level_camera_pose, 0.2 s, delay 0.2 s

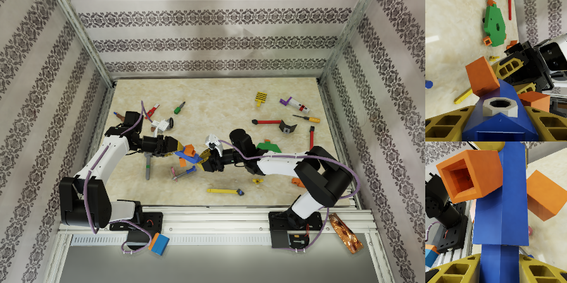R -62 813 367, -95 30 -3, 10 41 91, 26. L -148 767 395, 91 42 3, 42 -89 -20, 38. Camera 966, -2 87 49, 100 2 0
R485703342405530497510541591026 L463692349591542503542411480038

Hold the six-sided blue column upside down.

R485703342405530497510541591056 L463692349590543503543412480000
